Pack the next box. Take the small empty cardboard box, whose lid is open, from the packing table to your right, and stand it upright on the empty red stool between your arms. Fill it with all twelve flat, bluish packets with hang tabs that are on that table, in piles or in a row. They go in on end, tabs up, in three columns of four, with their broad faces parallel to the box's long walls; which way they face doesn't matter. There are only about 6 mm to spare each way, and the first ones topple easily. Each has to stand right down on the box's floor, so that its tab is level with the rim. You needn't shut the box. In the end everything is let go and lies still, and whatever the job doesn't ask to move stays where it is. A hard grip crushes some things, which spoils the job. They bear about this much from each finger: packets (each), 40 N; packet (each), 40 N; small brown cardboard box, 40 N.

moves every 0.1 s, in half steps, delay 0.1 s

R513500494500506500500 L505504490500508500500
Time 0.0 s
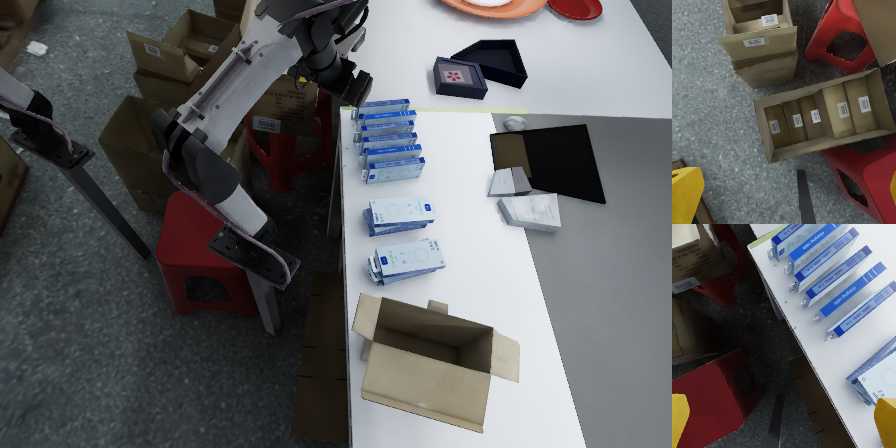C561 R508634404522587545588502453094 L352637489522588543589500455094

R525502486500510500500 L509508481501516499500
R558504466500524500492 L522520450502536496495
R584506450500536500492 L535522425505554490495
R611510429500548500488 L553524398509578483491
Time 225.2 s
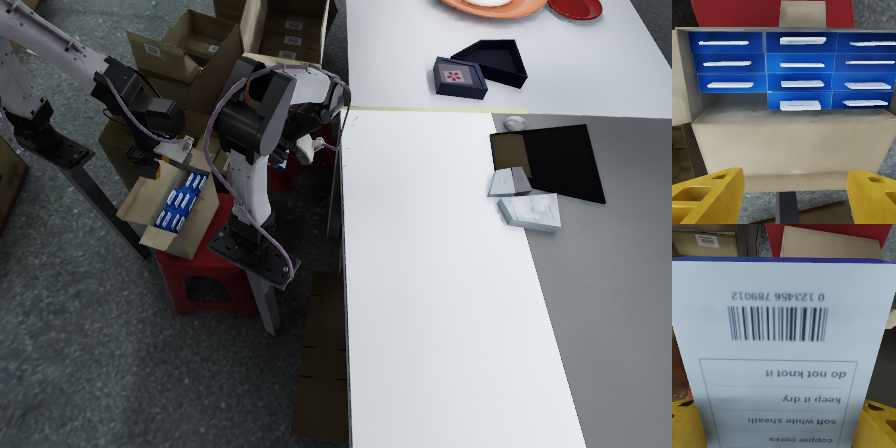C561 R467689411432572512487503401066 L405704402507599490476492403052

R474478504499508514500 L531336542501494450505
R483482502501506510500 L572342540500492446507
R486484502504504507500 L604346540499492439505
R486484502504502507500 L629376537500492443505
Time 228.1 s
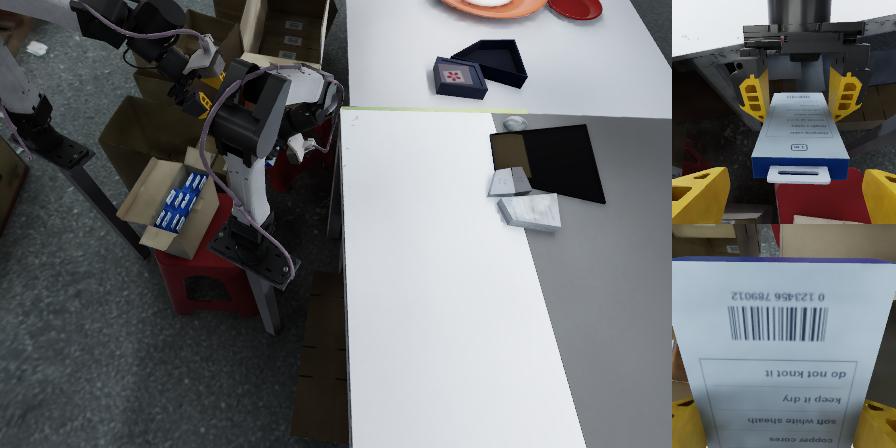C561 R463685412427567514481500402066 L449660415571569488482501402067

L497562494498500513500
L492546494498500510500
L489540494498500510500
L487540495498500510500
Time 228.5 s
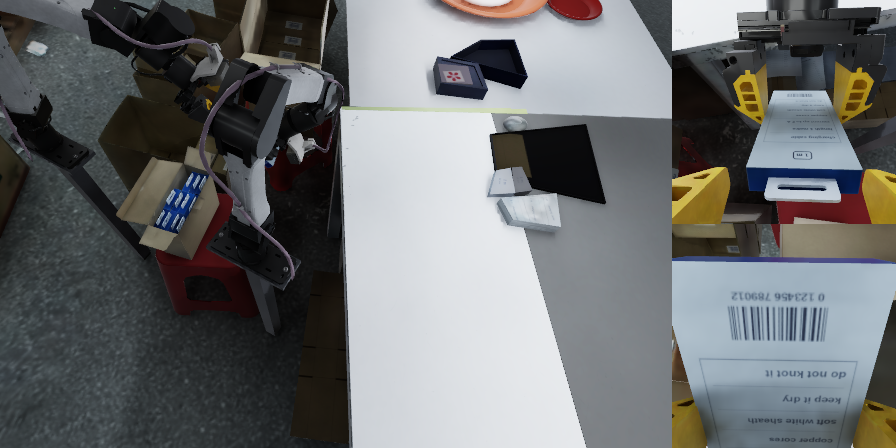C561 R463685412427567514481500402066 L451664415570570488482501402067

L487540495498500510500
L487540495498500510500
L490532495498500510495
L496520496498500507495
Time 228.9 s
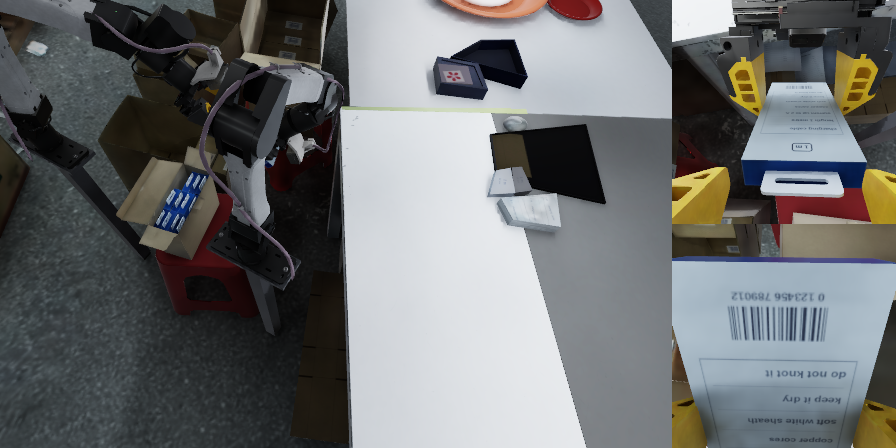C561 R463685412427567514481500402066 L450667415569572488482501402067

L497510497498500504490
L497506497499500501490
L496504498499500501490
L496502498500500500490
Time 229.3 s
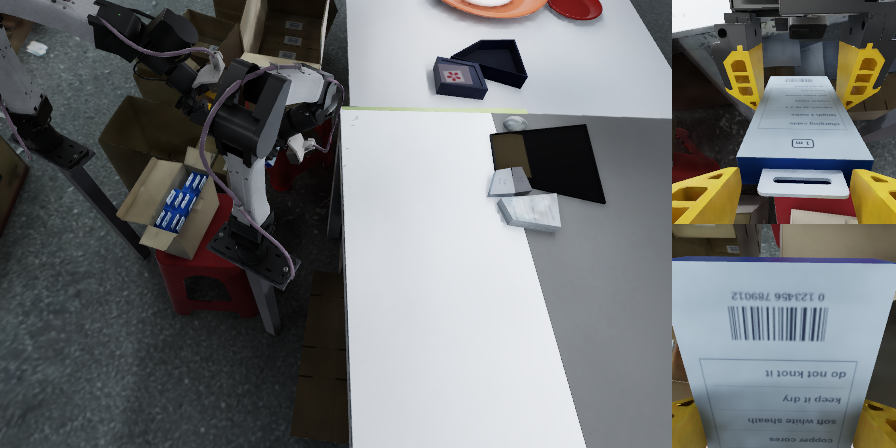C561 R463685412427567514482501402066 L450669415567573488482500402055

L499496499500502500490
L500496500500500500490
L501496501501500499490
L501496501501500499493
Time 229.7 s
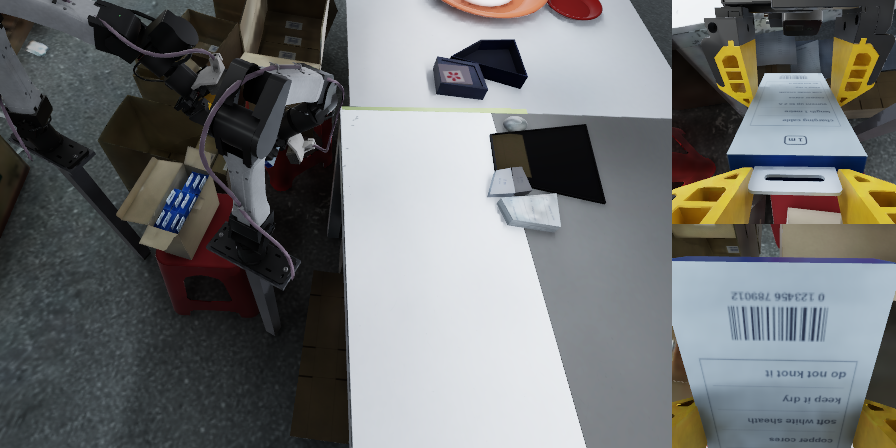C561 R463685412427567514482501402066 L449670414566573486481498402040

L501496501501500499495
L501496501501500499495
L501496501501500499505
L501496501
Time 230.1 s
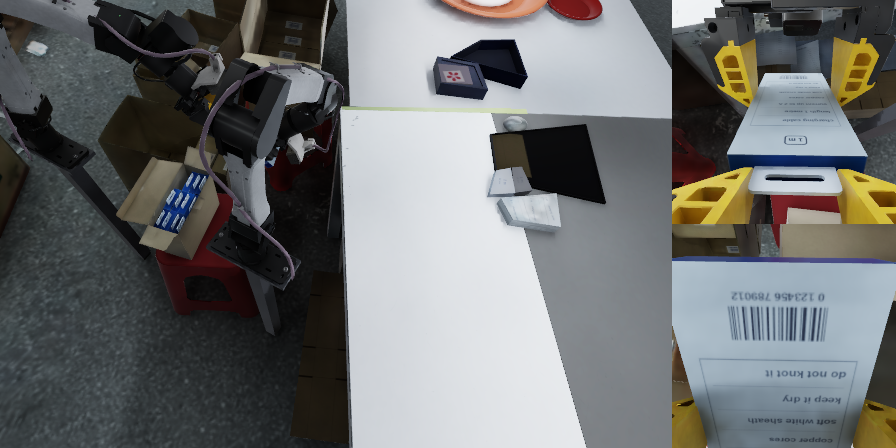C561 R463685412427567514482501402066 L449670414566573486481498402040

L501496501
L501496501
L501496501
L501496501
L501496501
L501496501
L501496501
L501496501
L501496501
L501496501
L501496501
R500500500500500500521 L500496503
R500500500500500500521 L500496503
R500500500500500500512
L500496494
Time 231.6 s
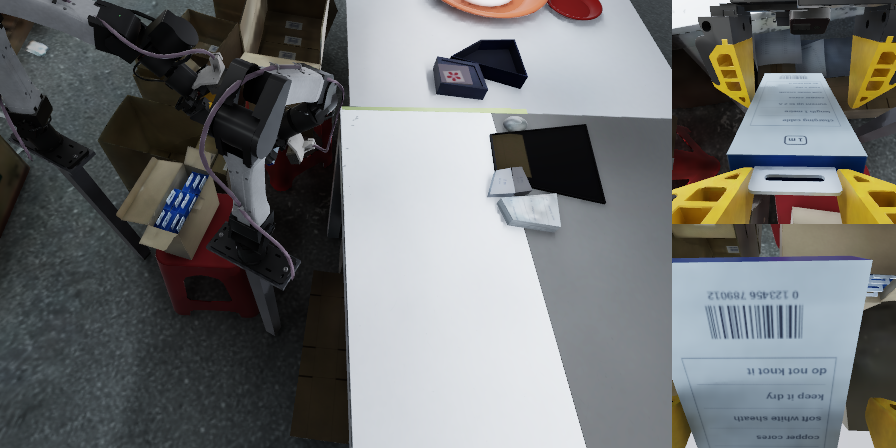C561 R463685412427567514482501402086 L449670415567574489483500401040

L500496492
L500496494
L500496494
L500496494
R507494499 L485500492500504508500
R514486498 L469504493502504517500
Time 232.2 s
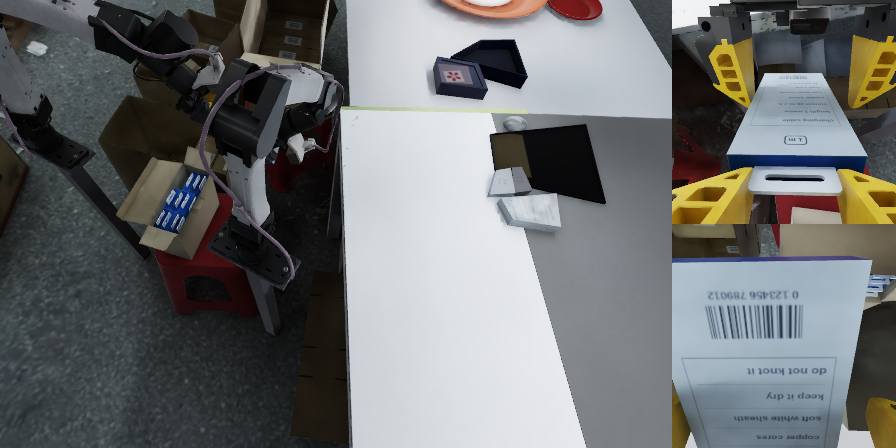C561 R463685411427567514482500402086 L449670415566574488483500402040

R541472498501502499500 L438506494508504536500
R568458503504506496500 L414502495513506550500
R606468506510526493500 L397502494520508560500
R629490499507542493500 L393508495523510563500
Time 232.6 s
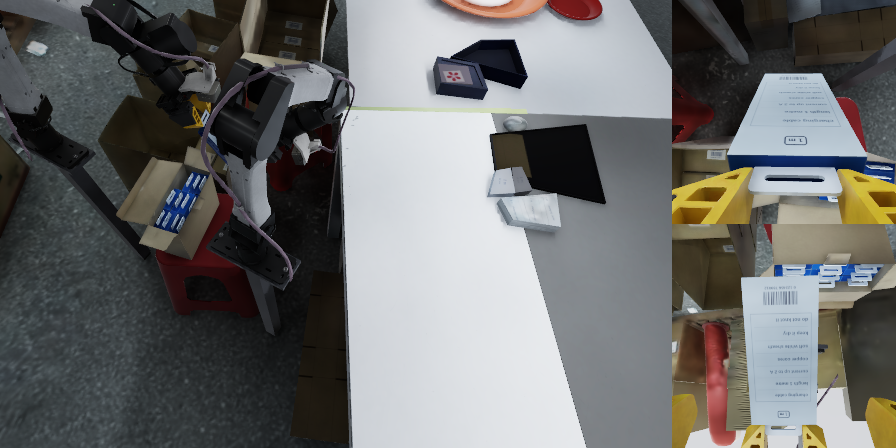C561 R466681409426566513479496402086 L436674414545589489481497402040

R624502487504546496500 L400530497523510563500
R610502484502542496500 L404552501524510565500
R577502489501530499500 L436570504521508546500
R557502494501520499500 L464578505514506528500
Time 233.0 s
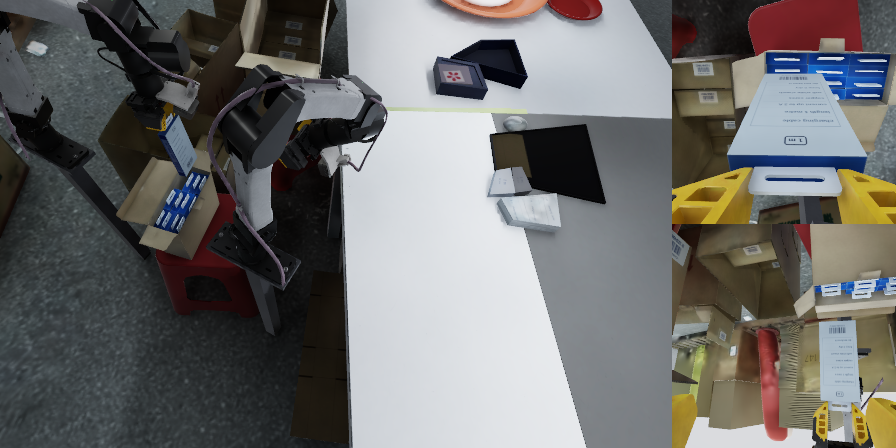C561 R487679405435567535453500412086 L414677412504600496476497403040

R534502502500510500500 L480576508511502515500
R524502505 L480576508508502515500
R518502508 L484554506508502512500
R517502509 L484538504505502512500
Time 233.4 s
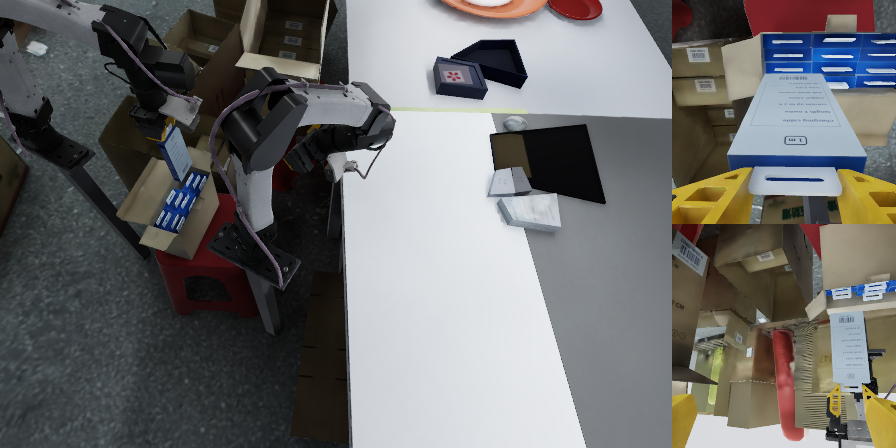C561 R491679404437567539447500415086 L412684412499600498475498403040

R517502509 L487528504507502510500
R515502508 L489528502505502509500
R513502505 L489528502505502509500
R508500503 L489528502505502509500
